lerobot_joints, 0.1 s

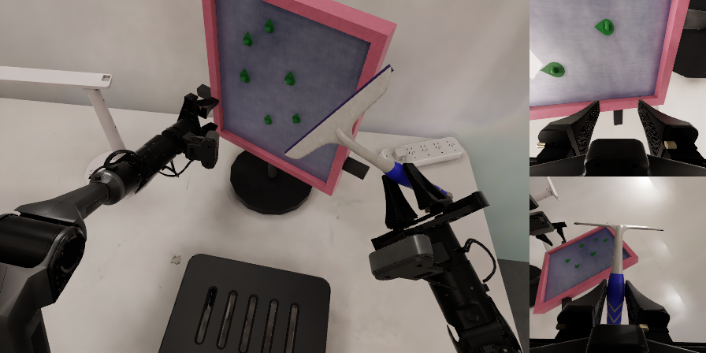R joints 0 59 -36 -31 -38 -30, 327 -178 394, 88 42 22, 3 -52 85, 28. L joints -7 120 -76 36 -36 61, 591 154 208, 87 -45 -19, -17 8 -98, 62. Camera 9 -3 805, 58 3 -81, 11 -99 4
{"right_j1.pos": -0.4, "right_j2.pos": 58.5, "right_j3.pos": -35.6, "right_j4.pos": -31.1, "right_j5.pos": -38.3, "right_j6.pos": -30.1, "right_grip.pos": 29, "left_j1.pos": -6.6, "left_j2.pos": 120.5, "left_j3.pos": -76.4, "left_j4.pos": 36.0, "left_j5.pos": -35.7, "left_j6.pos": 61.0, "left_grip.pos": 62}

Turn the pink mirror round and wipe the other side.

{"right_j1.pos": -0.4, "right_j2.pos": 58.5, "right_j3.pos": -35.6, "right_j4.pos": -31.1, "right_j5.pos": -38.3, "right_j6.pos": -30.1, "right_grip.pos": 0, "left_j1.pos": -3.8, "left_j2.pos": 124.5, "left_j3.pos": -81.1, "left_j4.pos": 39.8, "left_j5.pos": -38.6, "left_j6.pos": 58.3, "left_grip.pos": 62}
